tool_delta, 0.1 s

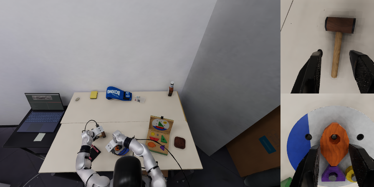R -163 934 330, -8 99 -8, -68 1 73, 37. L -351 950 429, 10 90 43, 56 30 -77, 36. Camera 1023, 0 73 69, 100 0 0

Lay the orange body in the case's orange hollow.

R500500500501501500463 L500500500500500500501
